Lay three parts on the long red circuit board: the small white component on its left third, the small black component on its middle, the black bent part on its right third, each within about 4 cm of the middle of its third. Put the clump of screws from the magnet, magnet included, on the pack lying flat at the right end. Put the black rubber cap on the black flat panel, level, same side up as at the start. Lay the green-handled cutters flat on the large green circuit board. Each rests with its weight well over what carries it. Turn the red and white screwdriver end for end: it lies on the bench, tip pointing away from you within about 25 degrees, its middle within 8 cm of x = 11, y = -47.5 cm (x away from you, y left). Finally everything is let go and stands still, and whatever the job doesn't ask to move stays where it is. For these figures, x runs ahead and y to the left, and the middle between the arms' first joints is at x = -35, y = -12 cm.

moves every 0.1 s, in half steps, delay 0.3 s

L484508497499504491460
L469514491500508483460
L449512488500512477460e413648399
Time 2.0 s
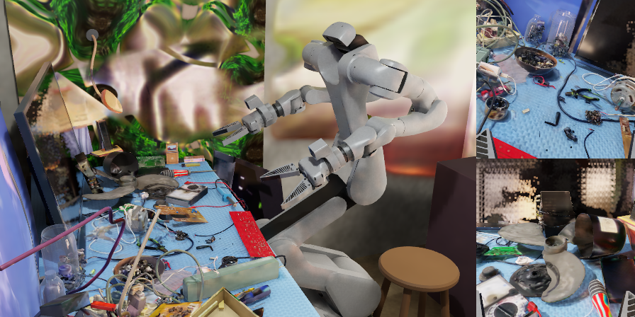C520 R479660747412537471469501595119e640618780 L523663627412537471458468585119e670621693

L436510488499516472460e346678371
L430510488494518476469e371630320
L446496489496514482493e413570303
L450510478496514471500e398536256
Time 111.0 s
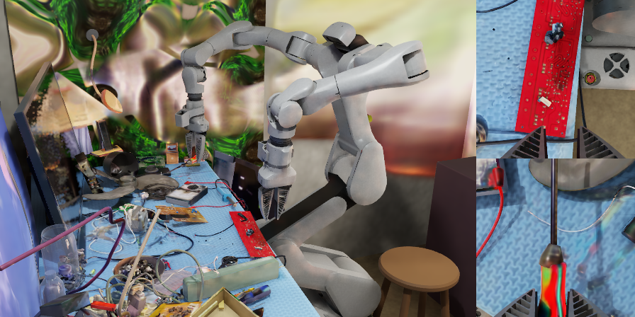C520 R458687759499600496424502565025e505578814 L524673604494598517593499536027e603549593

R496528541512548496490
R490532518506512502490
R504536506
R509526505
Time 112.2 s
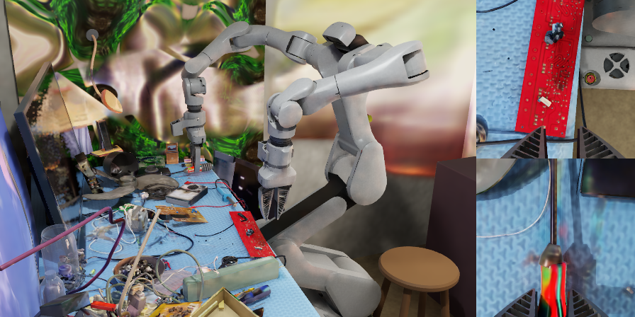C520 R457698762500600500466500594025e506579814 L524673604494598517593499536027e603549593

R501510503
R501504503
R501502503
R501502503
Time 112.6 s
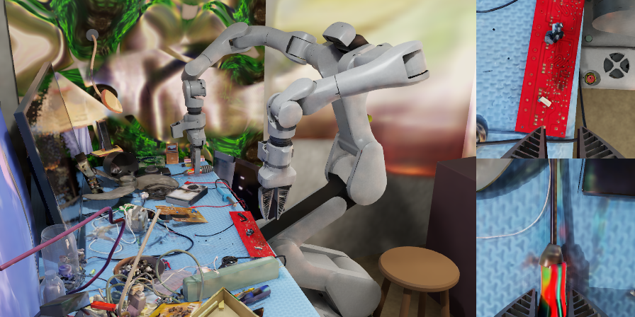C520 R457700762500600500466500594025e505580814 L524673604494598517593499536027e603549593

R501502503
R501502503
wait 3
R502502501500500500521
R502502501500500500521
R500500500500500500519
hold
hold
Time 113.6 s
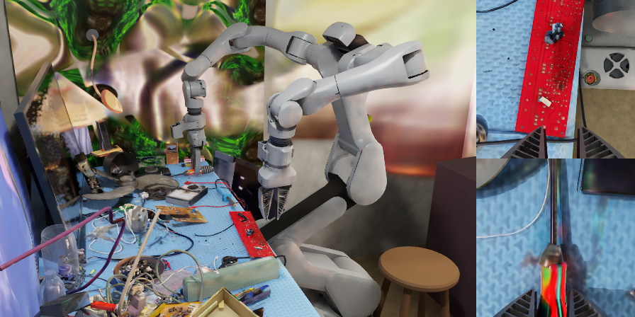C520 R457701762500600500466500594034e505580813 L524673604494598517593499536027e603549593

hold
hold
R500476500
R500454500
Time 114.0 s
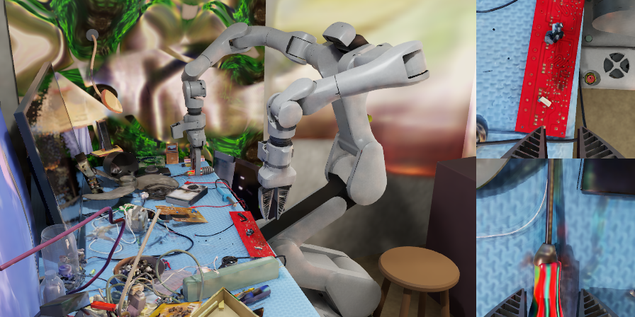C520 R457701762500600500466500594044e505580814 L524673604494598517593499536027e603549593

R501426498
R501412498
R498406499
R497406501
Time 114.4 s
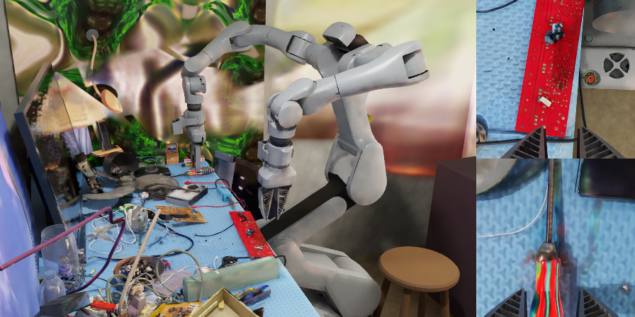C520 R457695762500600501466499594044e506578814 L524673604494598517593499536027e603549593

R497444501
R496480501e501480498
R503498503e499486497
R496494499
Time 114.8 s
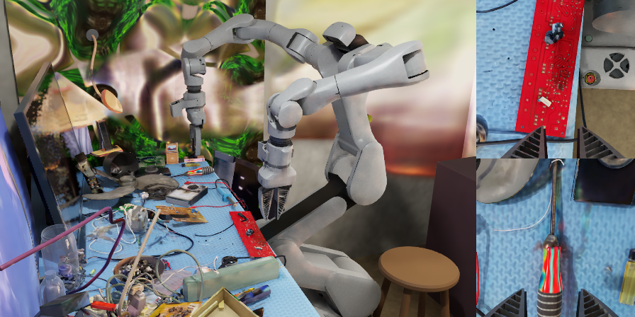C520 R457678762500600500466500594044e508572816 L524673604494598517593499536027e603549593

hold
hold
hold
hold
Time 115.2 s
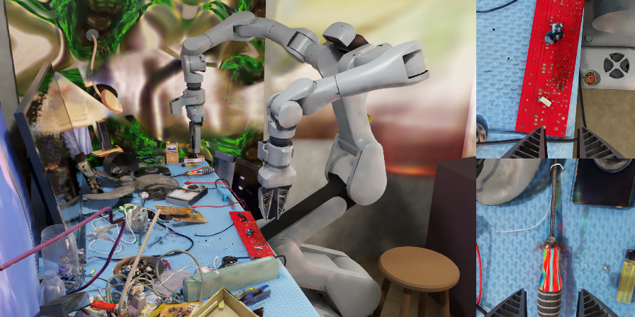C520 R457676762500600500466500594044e508569815 L524673604494598517593499536027e603549593

hold
hold
hold
hold
hold
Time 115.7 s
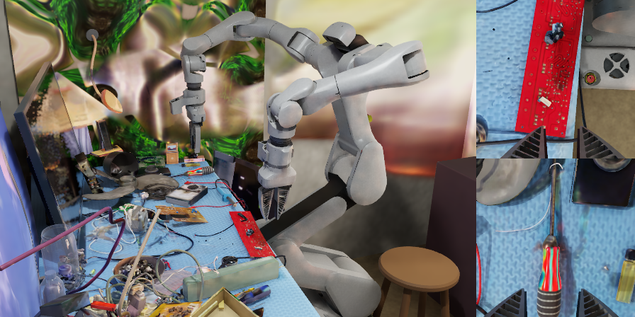C520 R457676762500600500466500594044e508569816 L524673604494598517593499536027e603549593

hold
hold
hold
hold
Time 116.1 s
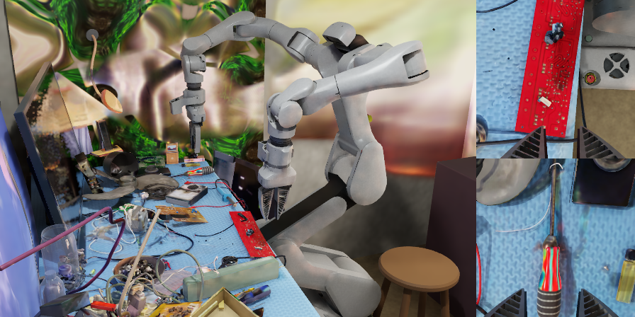C520 R457676762500600500466500594044e508569816 L524673604494598517593499536027e603549593

done
